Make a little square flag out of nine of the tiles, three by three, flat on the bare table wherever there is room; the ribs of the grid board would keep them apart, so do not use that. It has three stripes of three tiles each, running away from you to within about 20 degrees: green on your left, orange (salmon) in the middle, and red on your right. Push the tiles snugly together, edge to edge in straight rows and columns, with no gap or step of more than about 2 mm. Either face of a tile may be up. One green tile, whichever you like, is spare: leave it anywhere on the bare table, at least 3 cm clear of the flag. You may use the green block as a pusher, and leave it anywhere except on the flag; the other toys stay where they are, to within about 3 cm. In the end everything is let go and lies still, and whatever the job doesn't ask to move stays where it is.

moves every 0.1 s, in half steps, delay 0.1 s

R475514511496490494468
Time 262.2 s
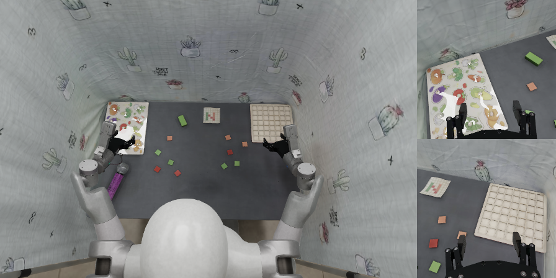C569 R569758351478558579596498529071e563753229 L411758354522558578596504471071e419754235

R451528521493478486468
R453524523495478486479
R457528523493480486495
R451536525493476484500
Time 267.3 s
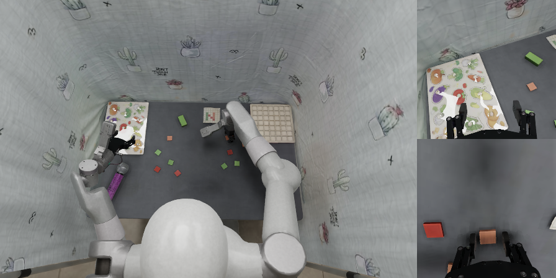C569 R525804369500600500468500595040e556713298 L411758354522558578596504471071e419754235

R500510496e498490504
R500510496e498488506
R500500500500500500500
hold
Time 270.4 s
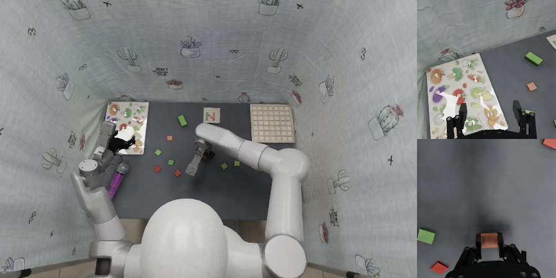C569 R495800341499600499409500541023e558702302 L411758354522558578596504471071e419754235

R481502487502478498490
R481504489502478500490
R483504487500472500490
R485504487500478500490e482484507
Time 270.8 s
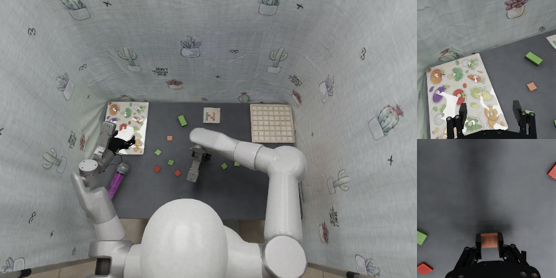C569 R491801338500600500402500522023e555700303 L411758354522558578596504471071e419754235

R487504491502476500490e482484507
R490502495502470498490
R490502495500476498490
R496506500500490500490
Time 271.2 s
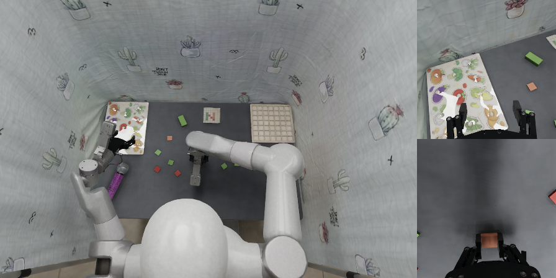C569 R489802335500600500400500504023e552698304 L411758354522558578596504471071e419754235

R500510504
R502514502
R500514498
R500510498
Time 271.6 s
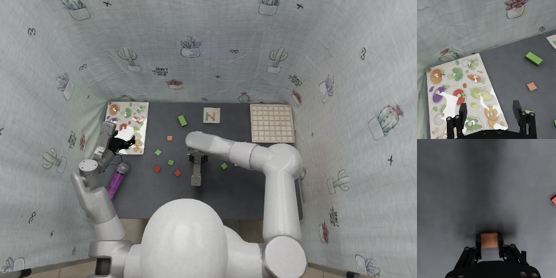C569 R488804335500600500400500502023e551699304 L411758354522558578596504471071e419754235

R500506500
hold
hold
hold
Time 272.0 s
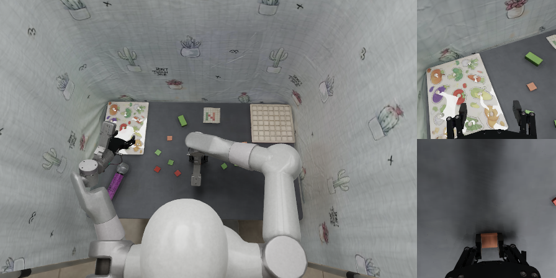C569 R488805335500600500400500502023e551699304 L411758354522558578596504471071e419754235

R500502498500500498514
R500502498500500500512
R500500500500500500508
hold
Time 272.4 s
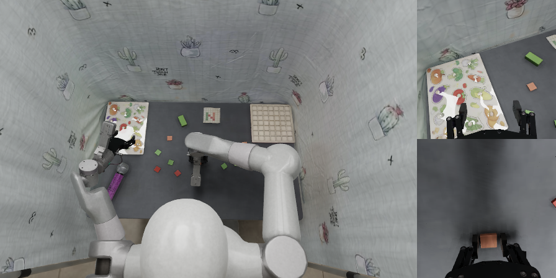C569 R488805335500600500400500501033e551699304 L411758354522558578596504471071e419754235

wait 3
R500488500
R500474500
R527470514502514500500
R554476527502526500500
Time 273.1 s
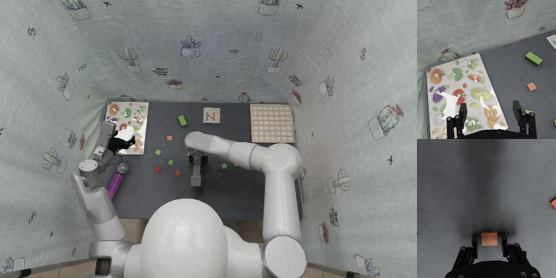C569 R489803335501600500400501503033e552698304 L411758354522558578596504471071e419754235

R556484527500526500500
R554486527500526502500
R562488528502532502500
R554490525502526500500
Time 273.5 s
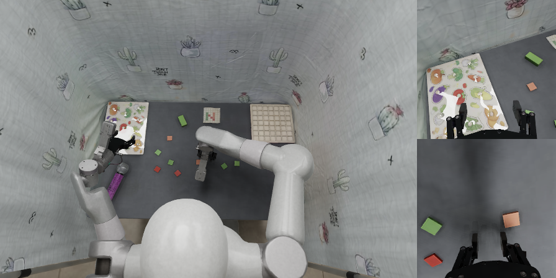C569 R500800340500600500402500522033e560696303 L411758354522558578596504471071e419754235

R551492523500526500500
R558492527500532500500
R547494523500524500500
R547496523500526500500
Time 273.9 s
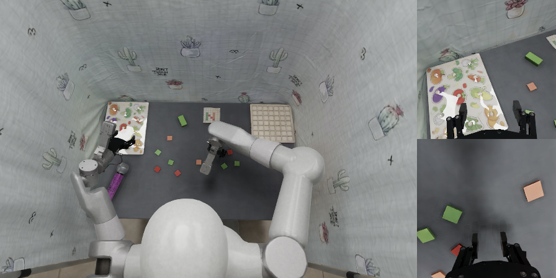C569 R511799344501600500409501541033e567695301 L411758354522558578596504471071e419754235

R558498527502536500500e526486493
R545500519502524500500e518484497
R543498522502522500500
R550498525500534502500
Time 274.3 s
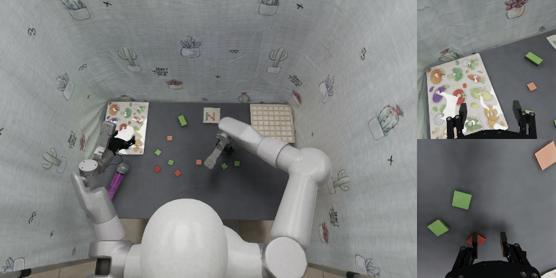C569 R520799348501600500418501557033e572694300 L411758354522558578596504471071e419754235

R564502530500542500500
R562506524500540500500
R557508523500540500500
R553508521500540500500
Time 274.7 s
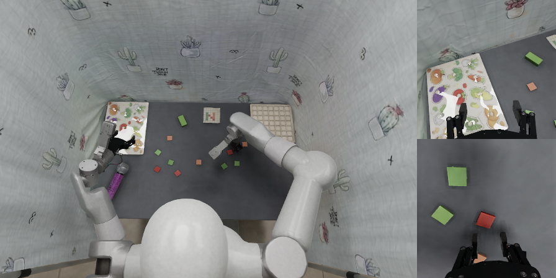C569 R531799353500600500437500577033e575695298 L411758354522558578596504471071e419754235

R531506512500524500500
R527506508500522500500
R527506510500528500500
R529506510500524500500
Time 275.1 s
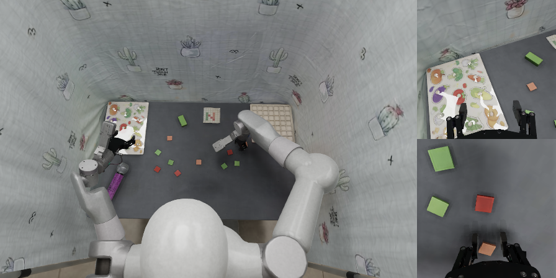C569 R539801356501600500454500589033e577696297 L411758354522558578596504471071e419754235

R521506509500522500500
R519504509500522500500
R516504507500518502500
R514504505500516502500
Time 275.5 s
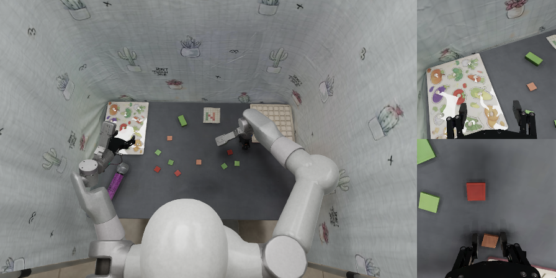C569 R543802358501600500468500595033e578697296 L411758354522558578596504471071e419754235

R510504503500512500500e498494502
R508504504500514500500e496494502
R511500509502520498500
R511500509502524500500
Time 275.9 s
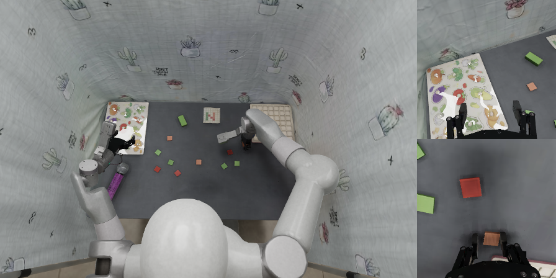C569 R545803358500600499479501598033e578697296 L411758354522558578596504471071e419754235

R504502506500518502500
R504502502500508500500
hold
hold
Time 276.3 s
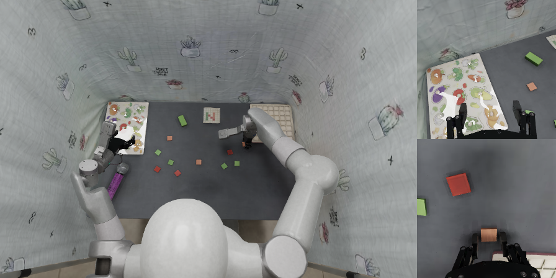C569 R547803359500600500489500599033e578698296 L411758354522558578596504471071e419754235

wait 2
R500506500500502500506
R500510500500504500506
R498512500
R498514500500504500500
